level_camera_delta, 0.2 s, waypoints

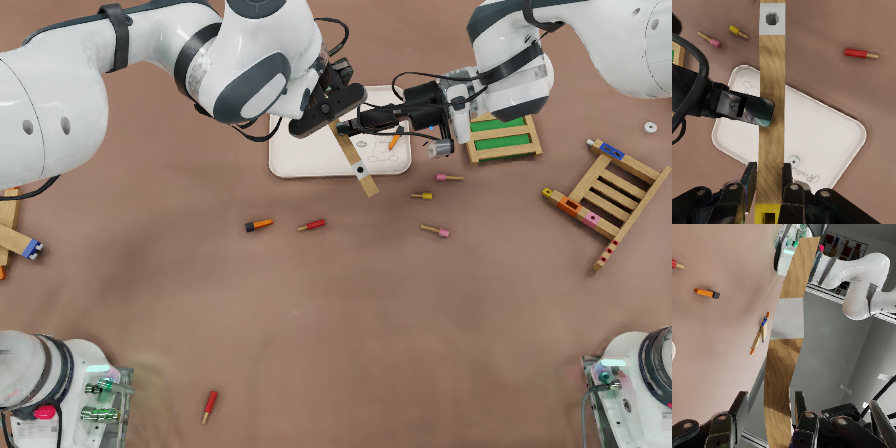R -4 812 480, -97 16 -21, -6 -91 -42, 40. L -41 780 514, 16 96 22, -87 24 -42, 21. Camera 1034, -2 94 35, 100 2 0

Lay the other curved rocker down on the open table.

R523495502500500501501 L499500500500500500479
